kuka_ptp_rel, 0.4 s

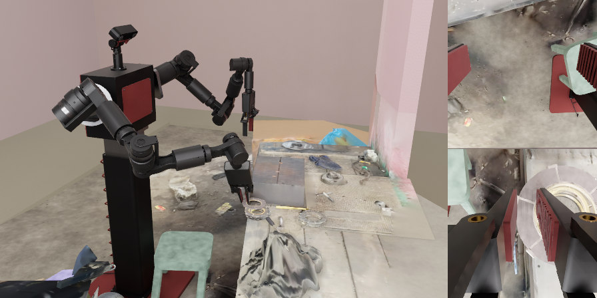R joints -43 57 62 -73 82 77 -64, 535 -90 68, -1 51 -86, 98 18 10, 17. L joints 50 72 -96 -113 -49 142 -49, 379 455 159, 1 -3 -100, -2 -100 3, 86. Camera 1024 -1678 888, -32 88 -34, 94 34 0

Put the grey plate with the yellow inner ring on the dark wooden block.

R: PTP_REL {A1 3.45, A2 -1.67, A3 -0.11, A4 -11.61, A5 -6.06, A6 0.89, A7 25.94}
R: GRIP(9.7)
